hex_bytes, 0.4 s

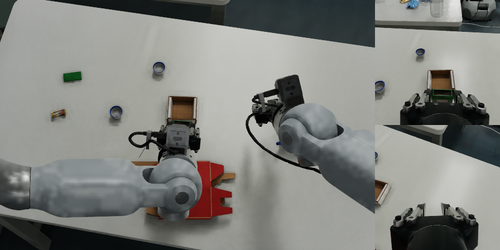R 169 1105 509, -15 82 55, 96 -1 27, 31. L -13 1135 475, 6 71 71, 100 0 -8, 40. Camera 1204, 0 92 38, 100 0 0

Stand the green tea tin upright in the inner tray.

800800800800800800A2395A7E495A800800800AD2
